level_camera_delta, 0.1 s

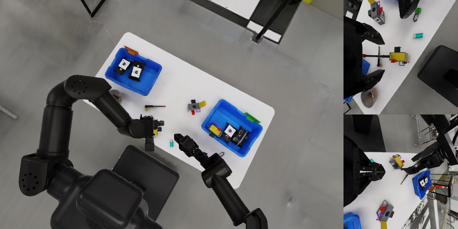R 24 1031 53, -51 70 49, 70 0 72, 0. L -117 1034 135, -1 98 21, -100 0 -3, 90. Camera 1152, 0 98 17, 100 0 0

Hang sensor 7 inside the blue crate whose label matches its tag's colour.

R500500500 L506504485499503500499
